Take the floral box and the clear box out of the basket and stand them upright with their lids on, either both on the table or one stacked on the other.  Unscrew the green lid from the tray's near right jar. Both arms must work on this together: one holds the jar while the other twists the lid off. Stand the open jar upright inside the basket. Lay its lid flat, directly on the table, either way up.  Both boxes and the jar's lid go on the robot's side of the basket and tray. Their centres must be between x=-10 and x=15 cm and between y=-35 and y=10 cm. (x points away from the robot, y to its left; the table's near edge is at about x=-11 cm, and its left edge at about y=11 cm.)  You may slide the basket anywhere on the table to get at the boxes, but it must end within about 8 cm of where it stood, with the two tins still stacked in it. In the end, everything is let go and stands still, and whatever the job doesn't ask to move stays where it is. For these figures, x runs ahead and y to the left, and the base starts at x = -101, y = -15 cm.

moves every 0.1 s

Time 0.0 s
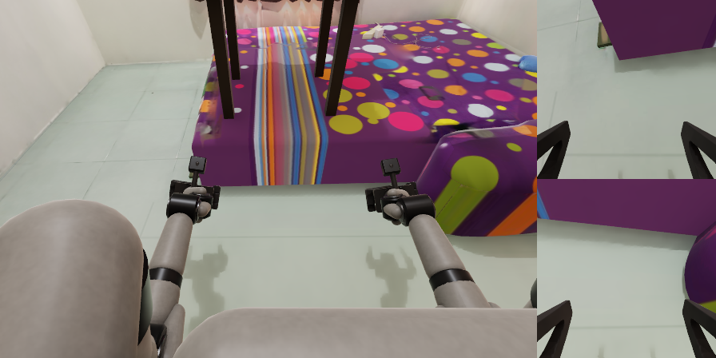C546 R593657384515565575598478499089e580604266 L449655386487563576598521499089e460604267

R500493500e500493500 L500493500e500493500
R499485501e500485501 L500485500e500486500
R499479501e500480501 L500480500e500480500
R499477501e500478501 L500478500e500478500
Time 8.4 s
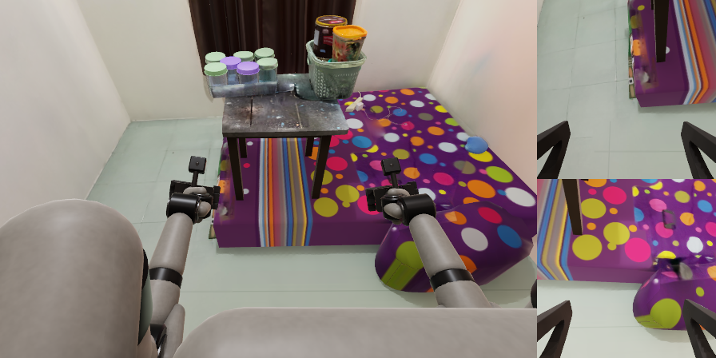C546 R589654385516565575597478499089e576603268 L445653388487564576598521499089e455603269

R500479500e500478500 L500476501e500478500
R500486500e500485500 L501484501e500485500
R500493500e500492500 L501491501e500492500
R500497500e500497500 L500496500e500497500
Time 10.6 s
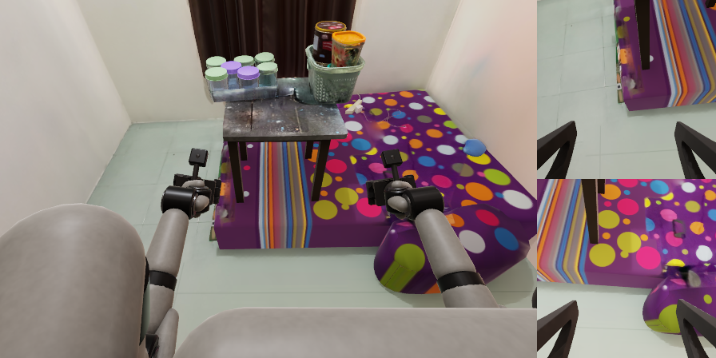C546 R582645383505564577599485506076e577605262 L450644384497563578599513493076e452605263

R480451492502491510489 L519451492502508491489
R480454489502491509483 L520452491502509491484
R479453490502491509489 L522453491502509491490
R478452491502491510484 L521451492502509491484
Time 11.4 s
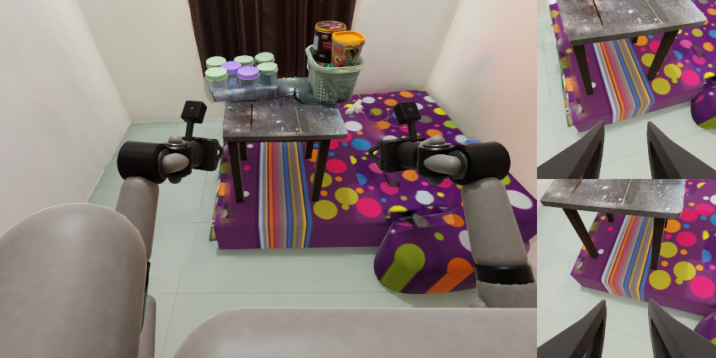C546 R564606375469556577595512530031e582603262 L467605376533555577594488468031e447603263

R476445494503490510490 L524445494503509490489
R476444495504491510483 L524445494503509489484
R476443495504491510489 L524444494504509489489e501489520
R475444494504491511484e498488523 L524445493504509490484e501488521
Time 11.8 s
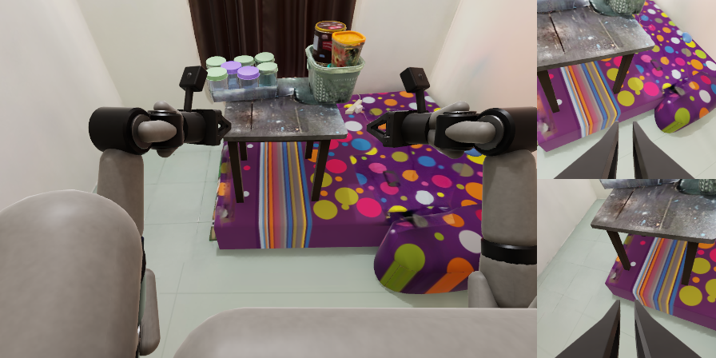C546 R554586373451547573587524543006e581600269 L477585373551547572586475455006e448600270

R476443494504491510489e498486524 L521446493504508491489
R488465497503495505500 L513465497503505494500
R497485501 L505484500502502498500
R500497501 L501497500
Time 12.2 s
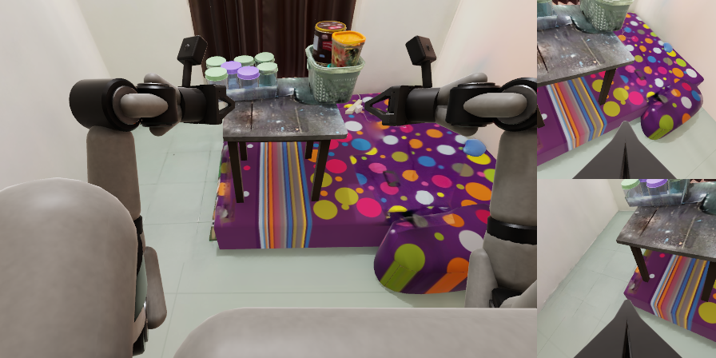C546 R549574372443542571582528549000e581597275 L481573372557541571582473450000e449597276

hold
hold
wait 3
B505499500
B510498500
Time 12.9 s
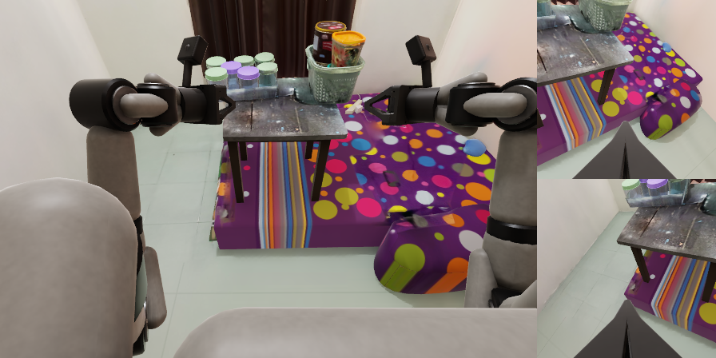C546 R549574372443541571582528550000e581597275 L482573372558541570582472449000e449597277

B514497500
B517496500
B518495500
B518494500
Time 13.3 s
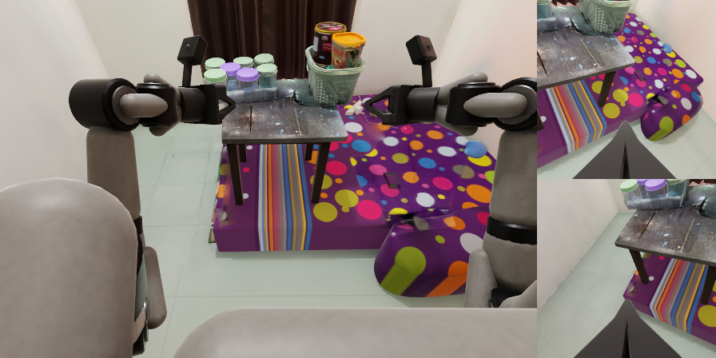C546 R548571373443541571582528550000e580595276 L481571373558541571582472449000e449595277

B518494500
B518494500
B518495500
B519495500
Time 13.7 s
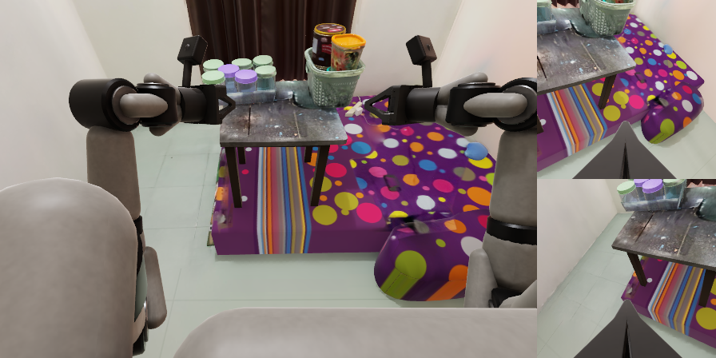C546 R553574376443541571582528550000e585598279 L485573376557541571582472450000e454598279

B519495500
B519495500
B518494500
B518494500
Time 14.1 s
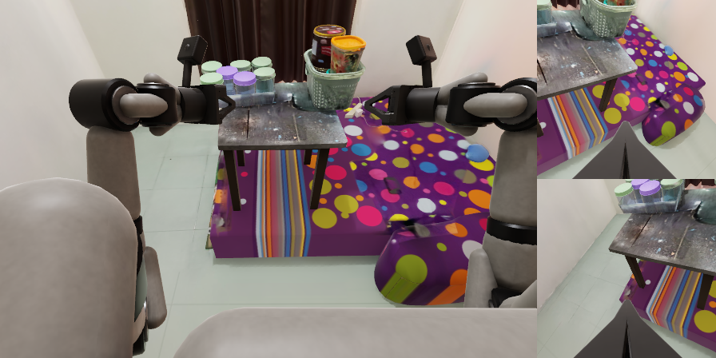C546 R549572374443541571582528549000e581596277 L482572374558541570582472449000e450596278

B518494500
B518495500
B518495500
B518495500
